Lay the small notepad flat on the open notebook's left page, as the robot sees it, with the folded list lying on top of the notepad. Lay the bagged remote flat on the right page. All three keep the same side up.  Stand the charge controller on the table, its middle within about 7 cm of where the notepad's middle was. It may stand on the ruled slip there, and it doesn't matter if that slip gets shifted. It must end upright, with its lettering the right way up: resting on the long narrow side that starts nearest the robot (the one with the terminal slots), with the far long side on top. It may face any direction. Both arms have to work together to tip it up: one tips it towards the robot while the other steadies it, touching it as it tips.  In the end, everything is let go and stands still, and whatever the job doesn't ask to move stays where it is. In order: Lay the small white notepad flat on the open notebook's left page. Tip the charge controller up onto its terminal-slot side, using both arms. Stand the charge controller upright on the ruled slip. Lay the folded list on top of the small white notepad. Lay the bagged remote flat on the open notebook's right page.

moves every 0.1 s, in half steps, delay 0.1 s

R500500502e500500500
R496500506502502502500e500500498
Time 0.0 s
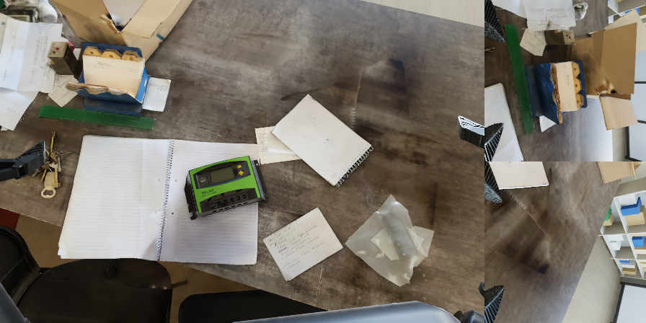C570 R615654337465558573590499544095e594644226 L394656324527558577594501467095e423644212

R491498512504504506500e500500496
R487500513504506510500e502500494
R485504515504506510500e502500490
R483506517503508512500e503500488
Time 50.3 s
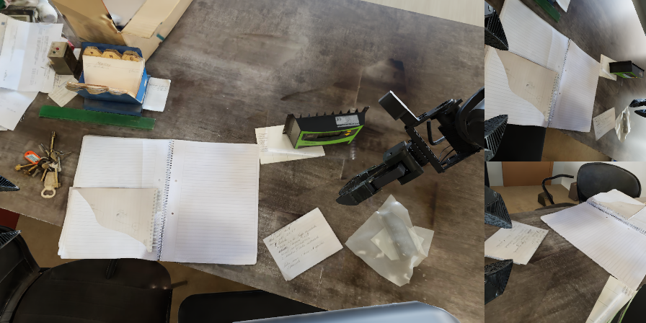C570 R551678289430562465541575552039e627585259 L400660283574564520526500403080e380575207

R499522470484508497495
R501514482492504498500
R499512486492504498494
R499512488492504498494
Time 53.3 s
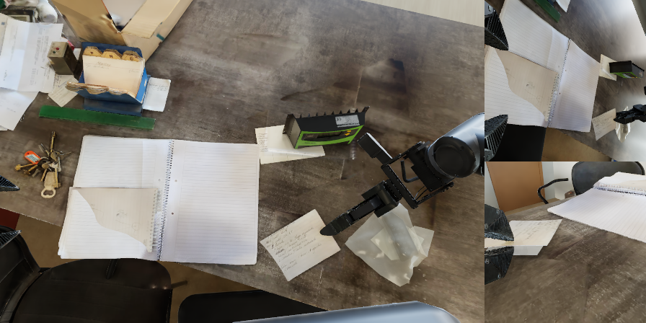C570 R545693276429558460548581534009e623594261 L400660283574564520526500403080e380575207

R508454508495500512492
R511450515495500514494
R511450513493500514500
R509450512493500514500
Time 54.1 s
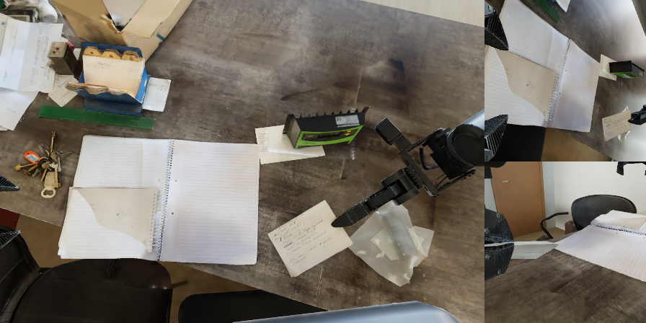C570 R547677277421542455533591526001e625590260 L400660283574564520526500403080e380575207

R500496506
R500496506
R500496506
R500496506
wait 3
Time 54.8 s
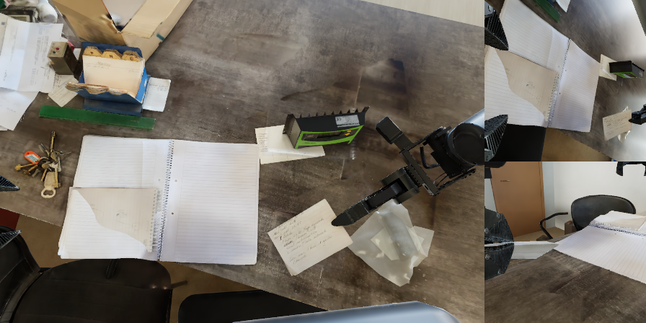C570 R547676278421542456533591526001e625590260 L400660283574564520526500403080e380575207

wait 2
R488498499
R476496501500502500499
R458496500500504500499
R446498500500506500499
R440500495498506500499
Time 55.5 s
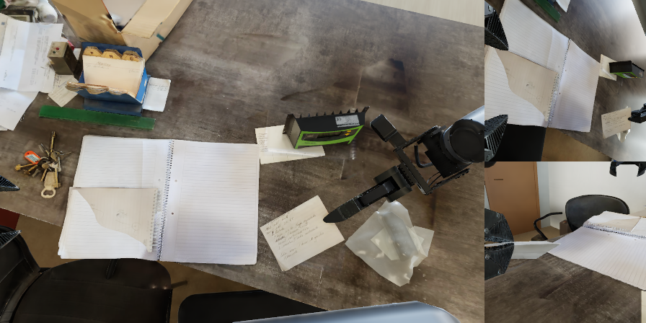C570 R538675280419543460535590525001e624591261 L400660283574564520526500403080e380575207

R440502495498506500499
R440502497500506500499
R440502497500506500499
R440500495498506502499
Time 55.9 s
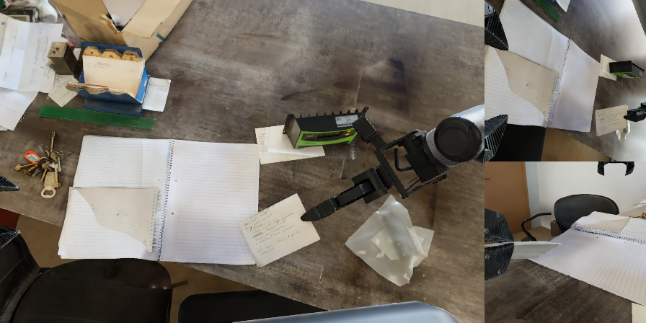C570 R528675281417543465537590524001e622593262 L400660283574564520526500403080e380575207

R440500495498506502499
R440502495498506500499
R440502495500506500499
R440502493500504502499
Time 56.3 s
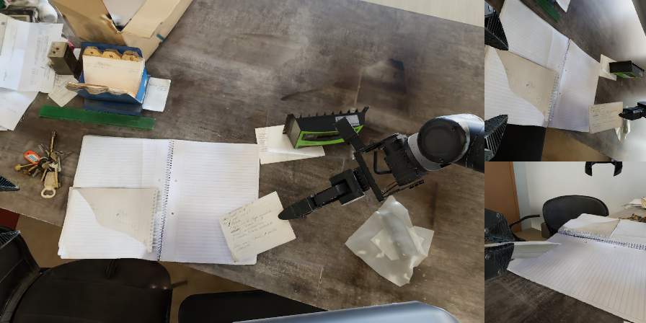C570 R516675282415543470538590522001e619595264 L400660283574564520526500403080e380575207

R440502493498504502499
R440502495498506500499
R440500495498506500499
R440500493498506502499
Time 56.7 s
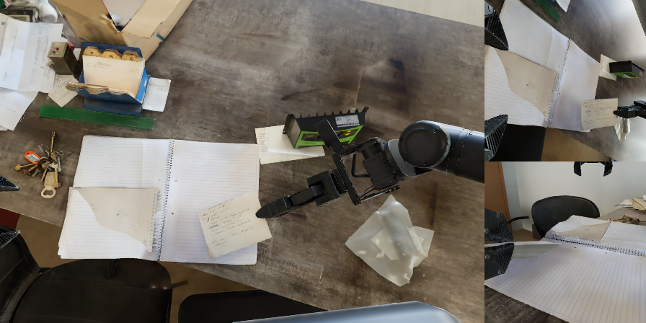C570 R505675283413543474539590519001e616598266 L400660283574564520526500403080e380575207

R438502493498506502499
R438502491498506500499
R438500493500506500499
R440500493500506502499
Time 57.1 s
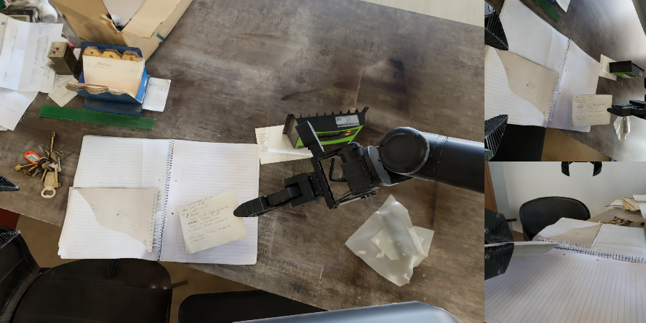C570 R493675284412543479540590517001e612602267 L400660283574564520526500403080e380575207

R440500491498504502499
R438502491498504500499
R438500495498506500499
R438500491498506500499
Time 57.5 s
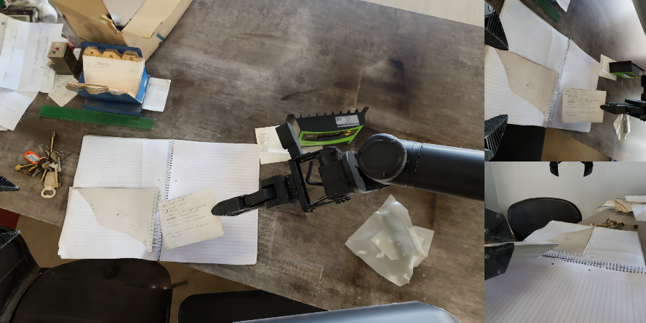C570 R481675285411543484541590515001e607606269 L400660283574564520526500403080e380575207

R438500491498506500499
R438500491498506502499
R438500491498506502499
R438502491498506500499
